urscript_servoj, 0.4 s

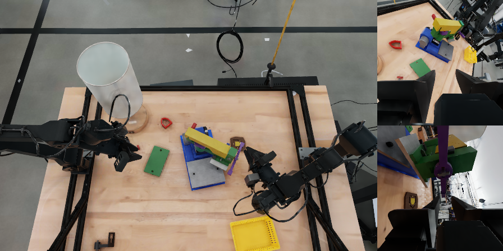R joints 34 96 29 -16 85 3, 31 -189 126, 83 55 -7, 15 -10 98, 21. L joints 2 45 40 -37 1 -38, -6 200 211, -2 -75 -66, -77 -41 48, 38. Camera -271 15 1049, 40 1 -92, 1 -100 -1
servoj([0.5911, 1.6819, 0.5097, -0.2712, 1.4904, 0.0482]) # right
rq_move(186) # right
servoj([0.0265, 0.7929, 0.6992, -0.6414, 0.0211, -0.6694]) # left
rq_move(133) # left

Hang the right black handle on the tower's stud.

servoj([0.6264, 1.3269, 0.4520, -0.2979, 1.2995, -0.1671]) # right
rq_move(185) # right
servoj([-0.1225, 0.8488, 0.7251, -0.7596, 0.0642, -0.7124]) # left
rq_move(170) # left
